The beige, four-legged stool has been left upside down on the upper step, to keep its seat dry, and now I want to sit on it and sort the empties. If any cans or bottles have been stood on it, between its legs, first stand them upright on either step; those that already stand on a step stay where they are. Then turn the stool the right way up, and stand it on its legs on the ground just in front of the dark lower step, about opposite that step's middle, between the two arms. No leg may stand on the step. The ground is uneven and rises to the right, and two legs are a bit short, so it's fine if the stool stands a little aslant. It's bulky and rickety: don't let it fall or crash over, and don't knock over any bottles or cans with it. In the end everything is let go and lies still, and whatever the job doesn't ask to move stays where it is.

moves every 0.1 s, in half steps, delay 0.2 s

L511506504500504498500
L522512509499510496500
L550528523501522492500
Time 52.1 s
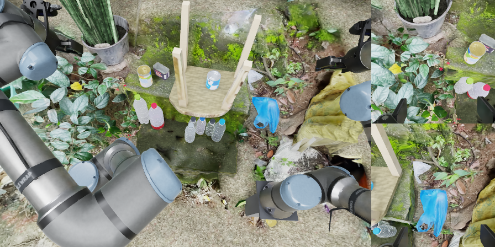C562 R626632377503586551600500494087 L400633389501587550600500498087

L574544533502534486500
L606562547501548480500
L628576557502558475500
L645586563502566473500
L656590567504570471500
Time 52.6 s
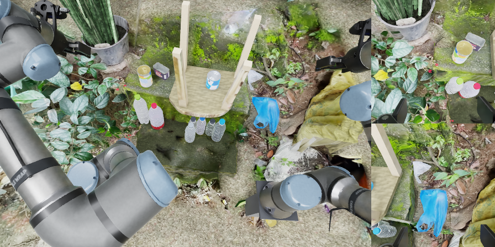C562 R626632377503586551600500494087 L410638394514586549598494482087

L662592569504572471500
L664594568504572471500
L664594568504572471500
L666596568504572471500
L666596566506570473500
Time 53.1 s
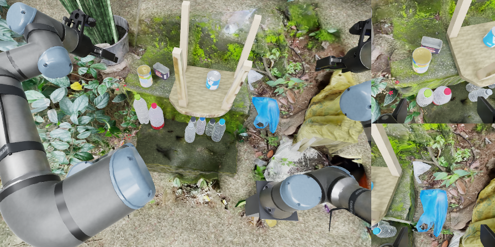C562 R626632377503586551600500494087 L433652404543581539583481448087

L665596564508568474500
L665596562511564478500
L665598562515560481500
L665598560518558483500
L665596560520556485500
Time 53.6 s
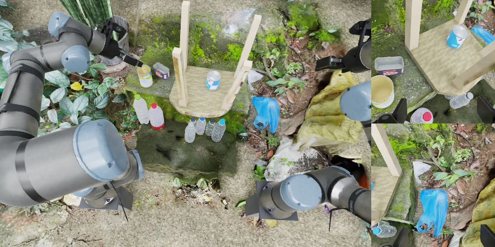C562 R626632377503586551600500494087 L458666414565573523557474422087

L667596560522556487500
L667596560522554487500
L667596560522554487500
L665598560522554487500
L665598558522554487500
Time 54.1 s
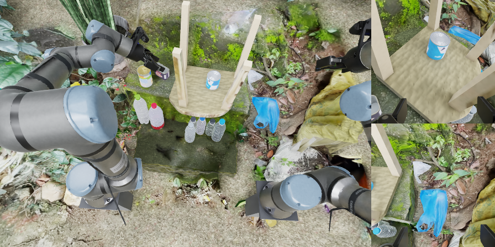C562 R626632377503586551600500494087 L482681423575566510530480407087

L665598558522554487500
L665598558522554485500
L665598558522554485500
L654592556520550487500
L643588551520548487500
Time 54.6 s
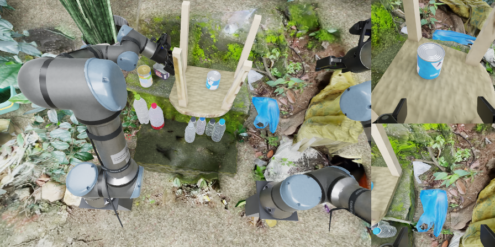C562 R626632377503586551600500494087 L507695432580560495502489401087

L615572541517538489500
L592556531513530492500
L560538521507520495500
L536522513504512497500
L521512507502506498500
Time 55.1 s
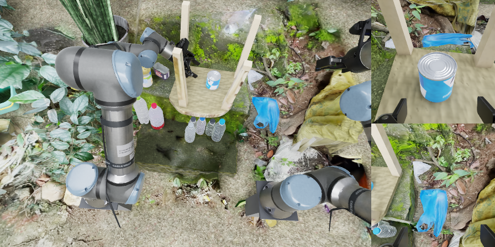C562 R626632377503586551600500494087 L525706439581556483481499402087

L510506502
L506504501
hold
hold
hold
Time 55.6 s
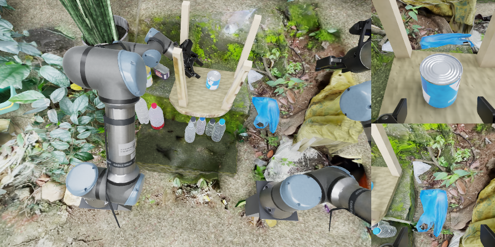C562 R626632377503586551600500494087 L527708439581556482478499402087

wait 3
L512506496
L523514492
L550530484
L573546477
L587556475
L593562474
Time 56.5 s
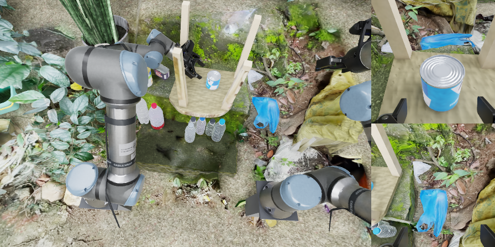C562 R626632377503586551600500494087 L531710439581556482478500402087

L580554478
L564544482
L543528489500500500494
L525516494500500500494
L514508496500500500487
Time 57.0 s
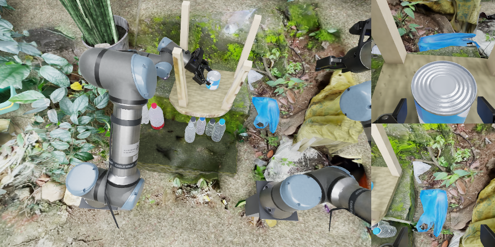C562 R626632377503586551600500494087 L543718435581556482478500402087

L506504497500500502487
L502502500500500502460
L500502500500500502460
L500502500500500500460
L500500500500500500460
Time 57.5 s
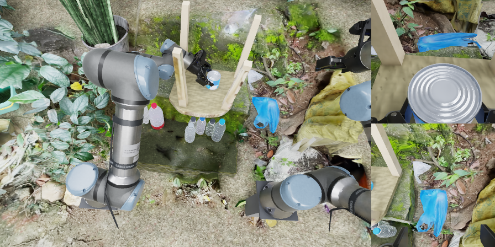C562 R626632377503586551600500494087 L545719435581556482478500402074

L500500500500500500460
L500500500500500500460
L500492500500500500460
L500482500
L488464498
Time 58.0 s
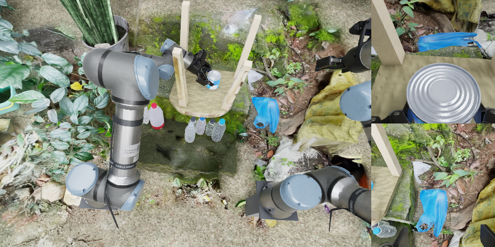C562 R626632377503586551600500494087 L545719435581556482478500402072

L475446498
L443432497
L412426493500502500490
L377430490
L348434487500504498490
L336444486500500498490
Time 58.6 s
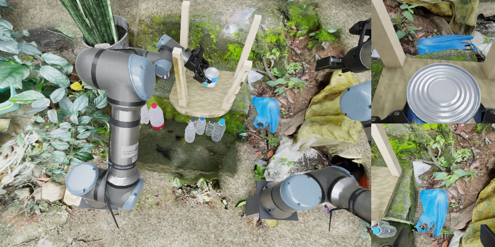C562 R626632377503586551600500494087 L537711434580556481478500403072

L330454487500494498490
L345468489500476498490
L359482493500462500490
L380498496500442500490
L397508501500428500490
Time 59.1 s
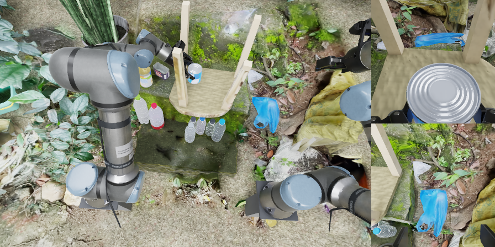C562 R626632377503586551600500494087 L514704433581556485482499402072

L408516504502418500490
L414518505502412500490
L416520505502408498490
L417520502502408498490
L417518502502406498490
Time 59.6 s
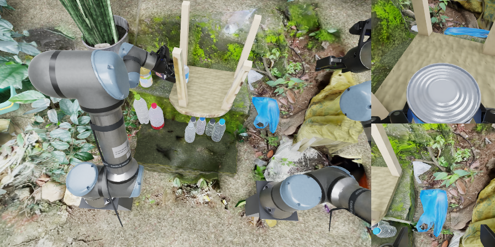C562 R626632377503586551600500494087 L499707434580557517521500402072

L415520503502406498490
L416522505502406498490
L414522505502406498490
L415522503502406498490
L415522503502406498490
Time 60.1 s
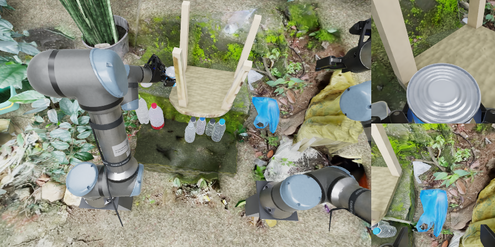C562 R626632377503586551600500494087 L487711435563557553564500423072

L415524503502408498490
L415524503502408498490
L421534502502416498490
L429542501502424498490
L445554498502442498490
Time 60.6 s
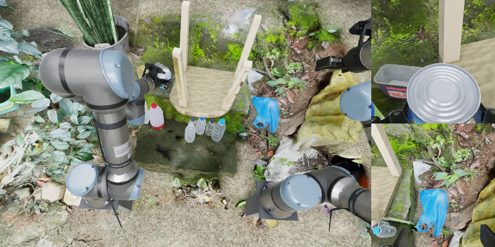C562 R626632377503586551600500494087 L474715436531557576592500462072

L459564498502458498490
L475562498500474500490
L486558500500484500490
L494544499500492500490
L498530500
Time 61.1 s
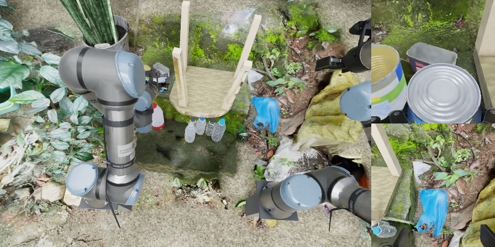C562 R626632377503586551600500494087 L467723435511556582599500486072

L498518500
L500510500
L500504500
hold
hold
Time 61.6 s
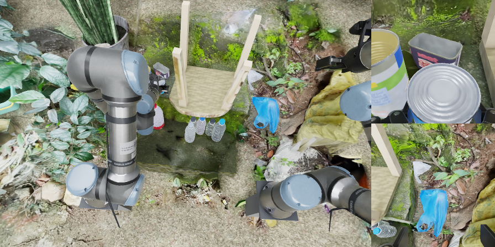C562 R626632377503586551600500494087 L467727435510556582599500488072

hold
R488504500504502497500 L500500500500500500516
R476506502506504497500 L500500500500500500516
R444516504515510492500 L500500500500500500516
R416524505523514488500 L500500500500500500516
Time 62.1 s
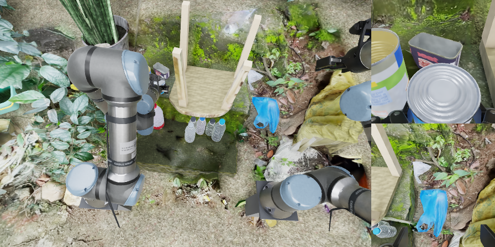C562 R625632377503586551600500494087 L467727435510556582599500488072

R382534508532520485500 L499492492500500500515
R356540510540524482500 L498486484
R336542511545526479500 L495470464
R324542513549528478500 L494454446
R316540514553528476500 L495440426504500497500
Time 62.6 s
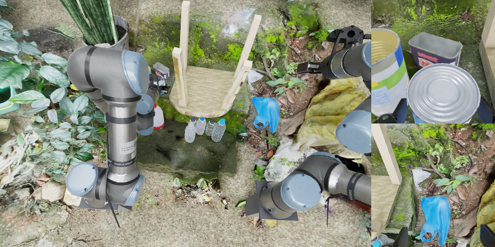C562 R610638378515579560598493483087 L467726434510556582599500488087

R306542513557528475500 L494430410506502497500
R298544512559530473500 L505434402519506491500
R291544511561530473500 L515440401528508486500
R289546508561530473500 L530454404543514477500
R289546508559530473500 L542468407554518472500
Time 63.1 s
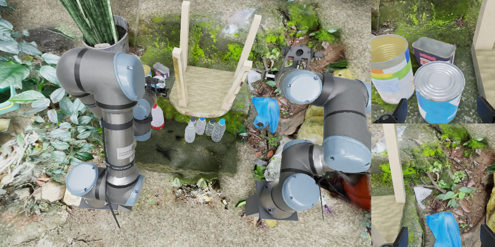C562 R586644380534560572593487466087 L467717423512552584599498487087

R309558507559526475500 L551480407564520466500
R329568508559522477500 L555486409569522463500
R370594512561512479500 L559490406573522463500
R405616514564504480500 L560492404575524462500
R444642519566496480500 L563492408575528462500
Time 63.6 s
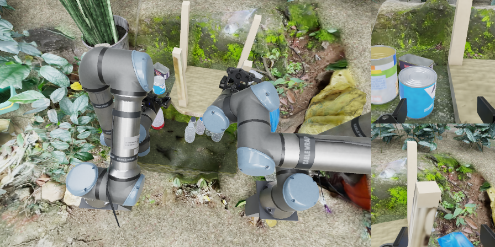C562 R557653381552531580585488449087 L474713410527521594596488475087

R475662522568490480500 L562494414574530465500
R495674523570486481500 L564496428568540471500
R506680523572482481500 L564498442563546478500
R512684525572480481500 L561498460557550487500
R516686524572480479500 L557500475550552494500
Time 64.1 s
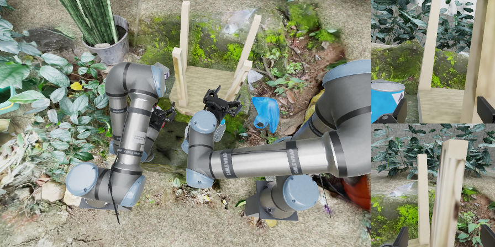C562 R550675384552496585586498448087 L483712398542480588588484455087

R515678522568480480500 L547500487540544500500
R515670520564482482500 L537502492531536501500
R513642516552484484500 L524502496521524503500
R510612513541486488500 L514502498512514502500
R507574509527490492500 L506502499506508501500
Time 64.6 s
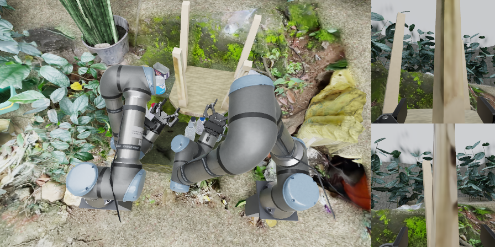C562 R552700388543462582590506456087 L491711395560460570574495433087

R505546505516494496500
R503524504508496497500
R500512502
R500506500
hold
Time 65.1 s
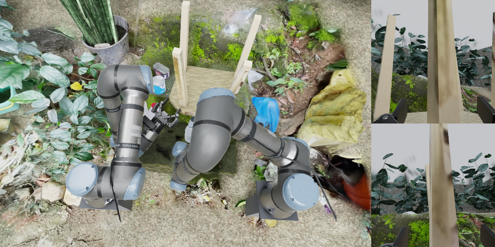C562 R553709389538452579592508461087 L492712395562459566572497430087

hold
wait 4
R506494511 L509494509
R511488521 L519488515
R520474541502502500482 L537478531500498500491
R529464560502502500482 L551468545500498500491
